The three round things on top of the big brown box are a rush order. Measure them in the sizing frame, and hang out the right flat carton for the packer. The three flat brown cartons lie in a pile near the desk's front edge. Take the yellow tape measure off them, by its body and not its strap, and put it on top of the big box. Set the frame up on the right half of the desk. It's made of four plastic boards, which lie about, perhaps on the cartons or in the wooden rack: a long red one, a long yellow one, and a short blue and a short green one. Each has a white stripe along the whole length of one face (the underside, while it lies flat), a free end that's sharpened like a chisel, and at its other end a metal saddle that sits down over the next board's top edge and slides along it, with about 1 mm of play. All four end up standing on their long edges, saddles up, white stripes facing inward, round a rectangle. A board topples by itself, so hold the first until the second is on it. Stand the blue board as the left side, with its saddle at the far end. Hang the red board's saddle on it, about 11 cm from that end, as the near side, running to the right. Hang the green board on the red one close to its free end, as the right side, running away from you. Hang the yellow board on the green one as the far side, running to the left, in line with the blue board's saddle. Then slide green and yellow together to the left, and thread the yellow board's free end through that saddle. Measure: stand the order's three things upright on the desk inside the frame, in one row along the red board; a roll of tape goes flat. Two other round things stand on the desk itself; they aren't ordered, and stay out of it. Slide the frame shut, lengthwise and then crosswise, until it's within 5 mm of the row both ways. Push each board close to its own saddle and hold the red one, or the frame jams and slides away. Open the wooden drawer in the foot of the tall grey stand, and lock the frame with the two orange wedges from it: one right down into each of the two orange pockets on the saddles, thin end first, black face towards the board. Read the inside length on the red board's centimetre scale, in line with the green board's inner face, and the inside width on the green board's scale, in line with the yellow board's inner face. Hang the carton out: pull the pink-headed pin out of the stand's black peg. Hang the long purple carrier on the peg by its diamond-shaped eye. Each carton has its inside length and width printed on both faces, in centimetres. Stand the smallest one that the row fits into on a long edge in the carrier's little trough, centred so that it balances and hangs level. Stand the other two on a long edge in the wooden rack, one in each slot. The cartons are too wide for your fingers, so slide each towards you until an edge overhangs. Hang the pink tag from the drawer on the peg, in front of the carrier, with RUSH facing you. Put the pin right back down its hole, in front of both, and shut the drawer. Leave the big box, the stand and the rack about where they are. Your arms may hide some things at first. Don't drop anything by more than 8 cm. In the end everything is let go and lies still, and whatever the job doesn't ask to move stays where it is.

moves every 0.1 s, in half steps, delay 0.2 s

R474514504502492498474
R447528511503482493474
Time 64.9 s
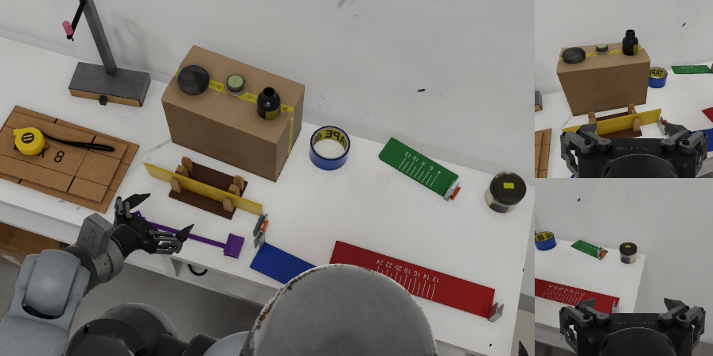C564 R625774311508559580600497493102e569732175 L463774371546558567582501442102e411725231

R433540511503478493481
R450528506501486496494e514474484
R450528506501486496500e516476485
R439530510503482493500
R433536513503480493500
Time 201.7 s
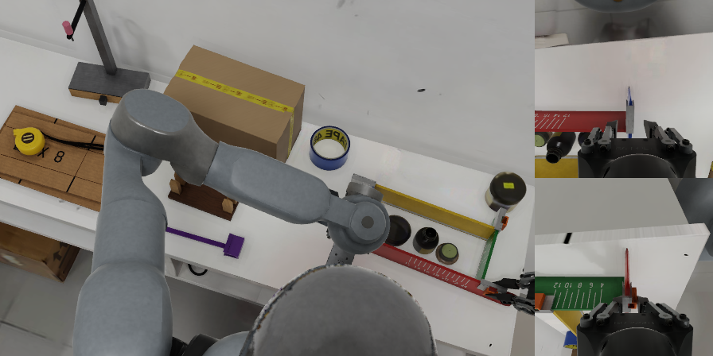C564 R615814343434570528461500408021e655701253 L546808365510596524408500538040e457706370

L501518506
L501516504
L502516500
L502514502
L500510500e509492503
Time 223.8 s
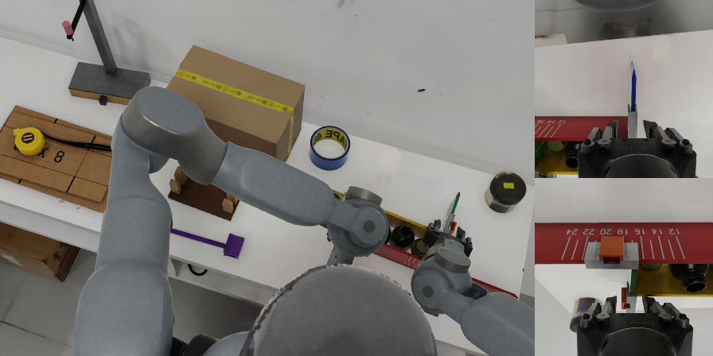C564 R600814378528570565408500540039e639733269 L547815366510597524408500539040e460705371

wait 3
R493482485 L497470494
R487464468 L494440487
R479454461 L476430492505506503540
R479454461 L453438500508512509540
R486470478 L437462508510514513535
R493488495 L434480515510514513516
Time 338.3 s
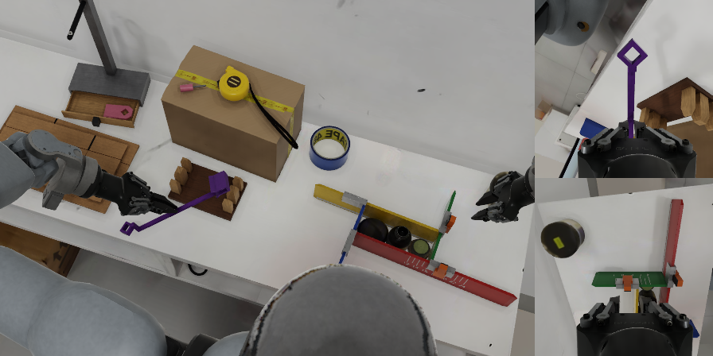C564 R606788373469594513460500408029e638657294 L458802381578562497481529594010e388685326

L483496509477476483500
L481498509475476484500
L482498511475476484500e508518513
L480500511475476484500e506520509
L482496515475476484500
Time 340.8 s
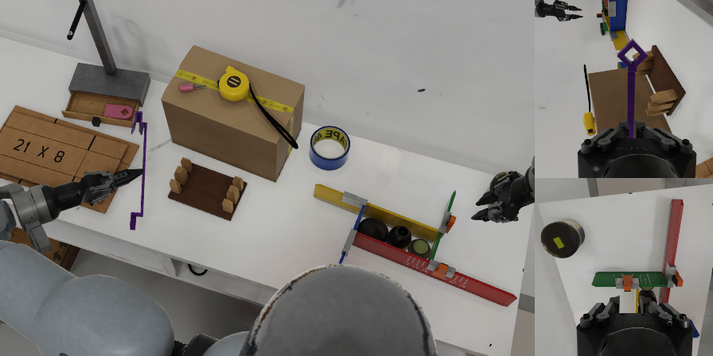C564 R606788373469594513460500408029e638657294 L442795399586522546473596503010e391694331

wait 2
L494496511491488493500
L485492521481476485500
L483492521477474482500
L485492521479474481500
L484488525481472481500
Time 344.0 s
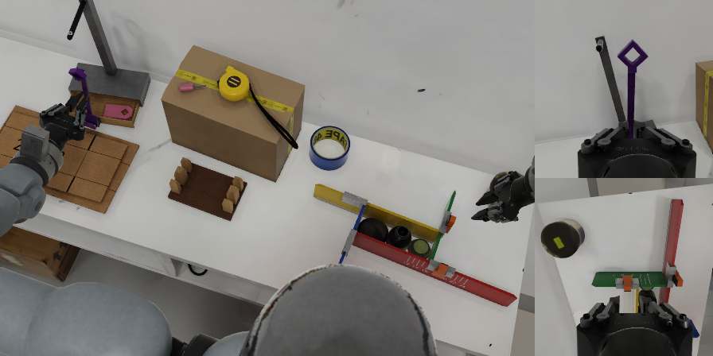C564 R606788373469594513460500408029e638657294 L410782440519535592594518473010e383683314

L492498511497496492500
L494502511494494491500
L494498511494494491500
L496498511496496490500
L494498511497496492500
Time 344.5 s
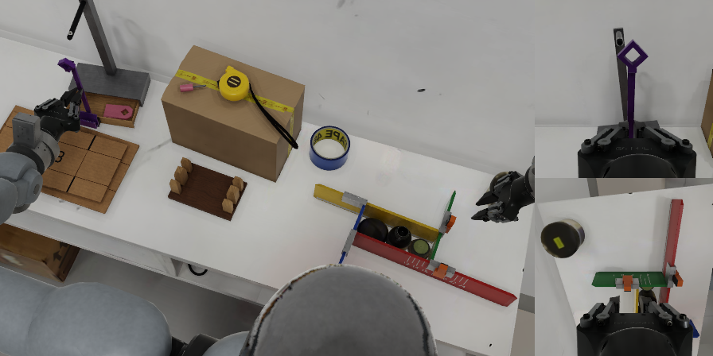C564 R606788373469594513460500408029e638657294 L406782443517539590597507478010e383683315

L494500511495496493500
L498498511497496492500
L499496508
L503498504
L504498501
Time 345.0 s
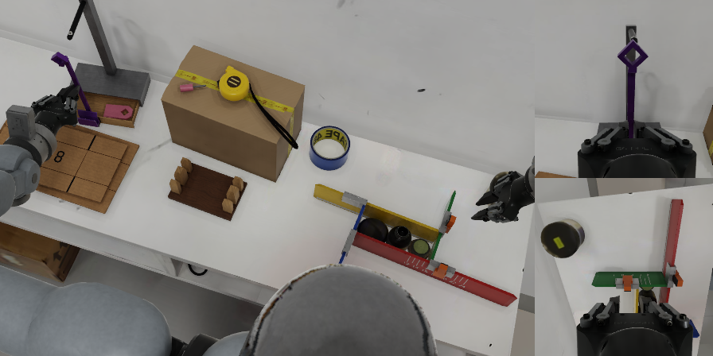C564 R606788373469594513460500408029e638657294 L404782445516541590598500482010e383684315

L504498501
L504498501
L504498501
L504498501
L504498501
L504498501
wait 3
L506498511
L508498521
L506494523
L498496514498500500500
L498498511
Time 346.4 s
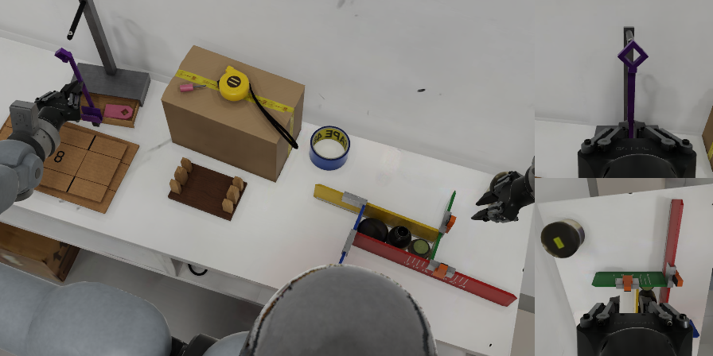C564 R606788373469594513460500408029e638657294 L406782447517541590598500482010e384684317

L500496512
L502498514
L500496514
L500498514
L500498512
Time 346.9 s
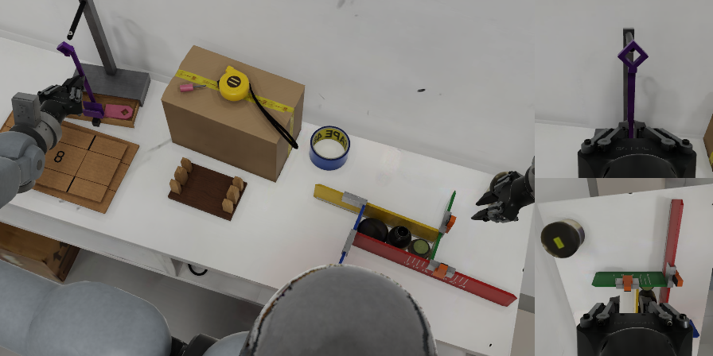C564 R606788373469594513460500408029e638657294 L407782450517542589598500482010e384685318

L499498506
L496498503
hold
hold
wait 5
L501500506
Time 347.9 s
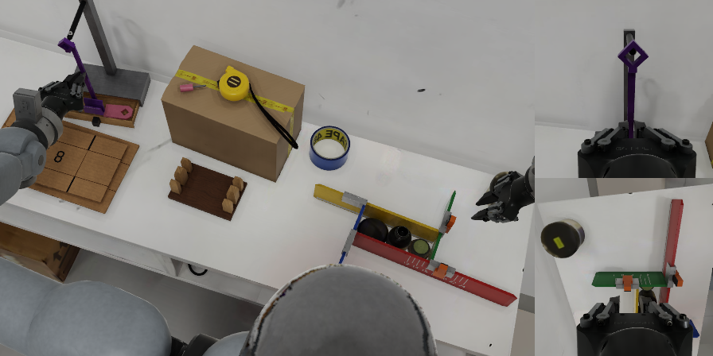C564 R606788373469594513460500408029e638657294 L407781452517542589598500482010e385685319

L502500510498500498500
L504500512
L502498510
L501500506
L501500506
L503500508
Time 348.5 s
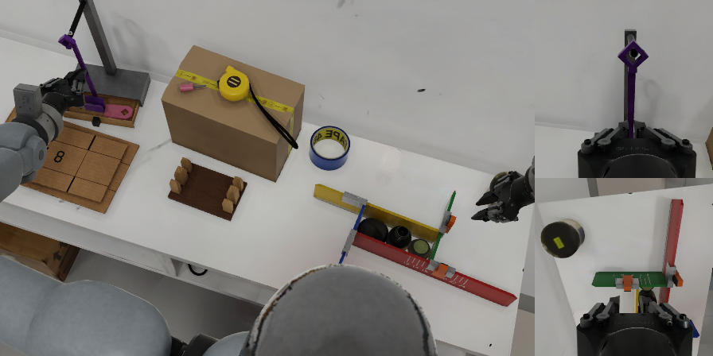C564 R606788373469594513460500408029e638657294 L407781454517543589598499482010e385686321

L503500508
L503500508
L501500506
L501500508
L501500508
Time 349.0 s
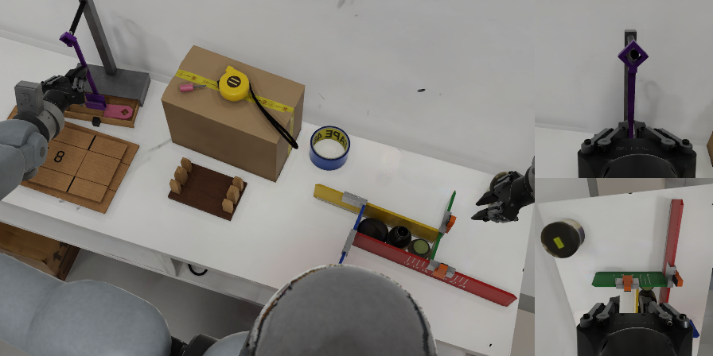C564 R606788373469594513460500408029e638657294 L407781456517543589598499482010e386686322

L503500508
L503500506
L501500504
hold
hold
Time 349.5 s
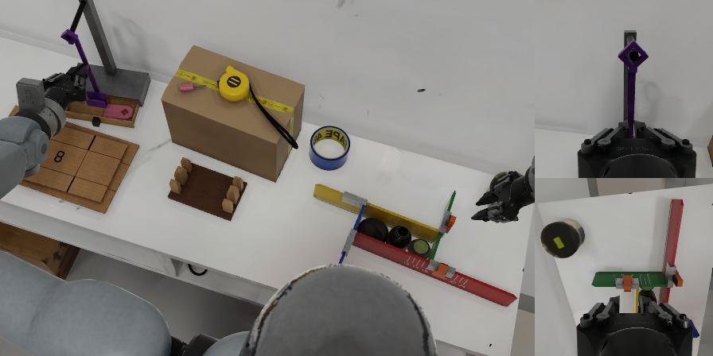C564 R606788373469594513460500408029e638657294 L408781457517543589598499482010e386686323

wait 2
L504500510
L505500519
L506500523
L502500522
L502500522
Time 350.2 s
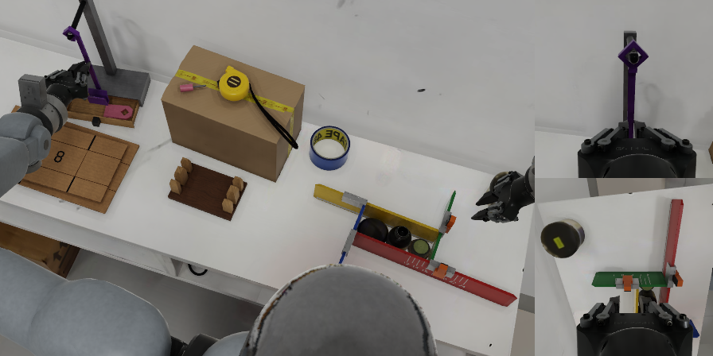C564 R606788373469594513460500408029e638657294 L409781460517543589598499482010e387687325

L504500522
L504500524
L504500522
L502498522
L501500518
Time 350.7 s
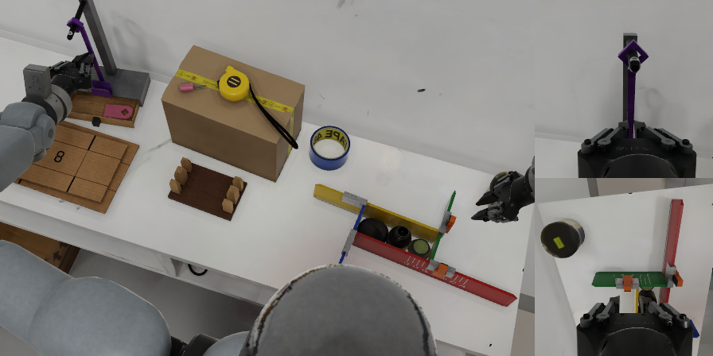C564 R606788373469594513460500408029e638657294 L410782465517543589598499482010e390689329

L500500514
L502502512
L502502512
L502502512
L499502506
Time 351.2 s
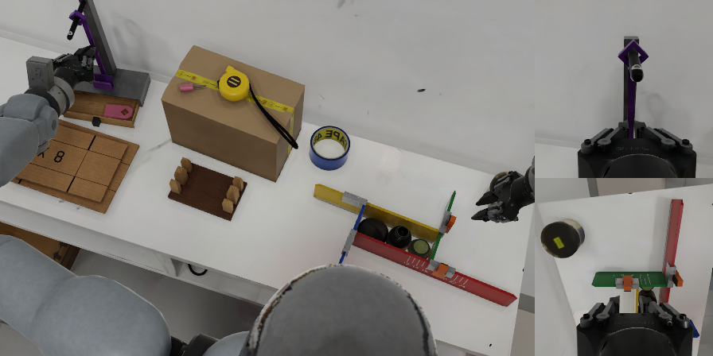C564 R606788373469594513460500408029e638657294 L410781469517543589598499482010e392690332

L499504504
L501508504
L502506502
L500504500
hold
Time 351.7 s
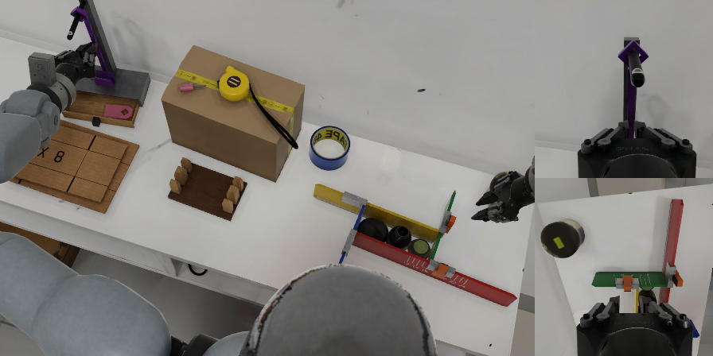C564 R606788373469594513460500408029e638657294 L411782471517543589598499482010e393690334

hold
L500504498
L502504498
hold
hold
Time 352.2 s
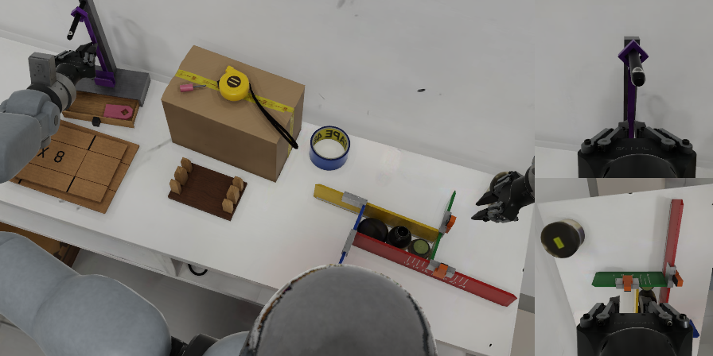C564 R606788373469594513460500408029e638657294 L410782472517543589598499482010e393690334

L500502498500500500521
L500502498500500500521
L500502498500500500516
L500502498500500500505
hold
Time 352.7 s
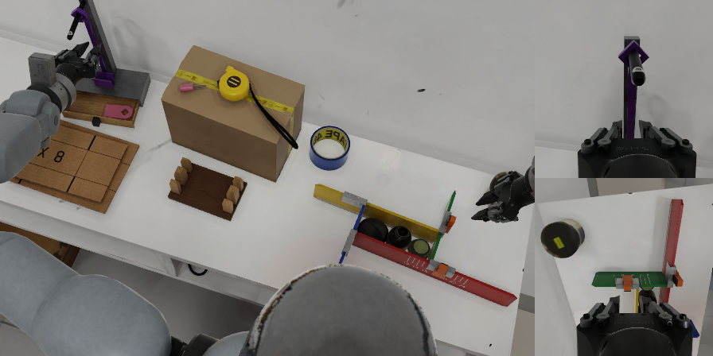C564 R606788373469594513460500408029e638657294 L410782472517543589598499482027e393690334

hold
hold
hold
hold
L496488474
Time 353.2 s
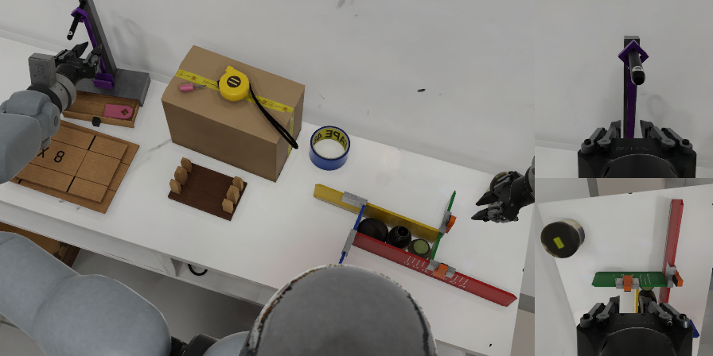C564 R606788373469594513460500408029e638657294 L411782471517543589598499482030e392690333

L492476449
L487470435500500500540
L495472434498502500540
L492508449486504502540
L482544466478506504531
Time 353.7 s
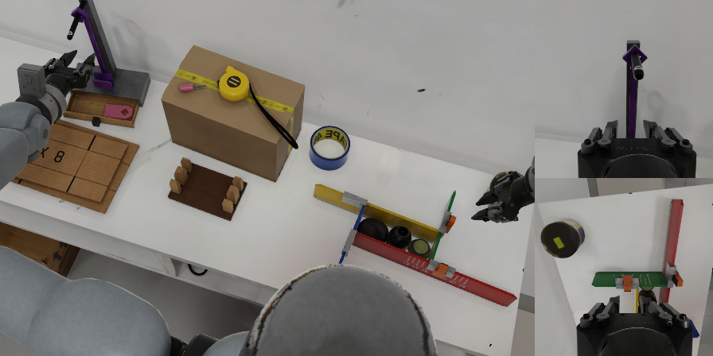C564 R606788373469594513460500408029e638657294 L407778461516543589598500482049e387687325

L483546481480506503519
L471550482481504505509
L470562479477506506500
L474558480479506506500
L472556480475506508500
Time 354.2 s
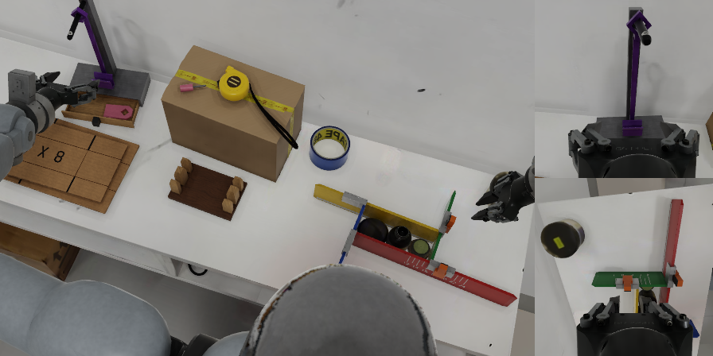C564 R606788373469594513460500408029e638657294 L404788453519558579597498477089e386686322

L474562478469508509500
L470560481467506509500
L467552483471504511500
L472534488481502509500e513520520
L476528490487500506500e508518511
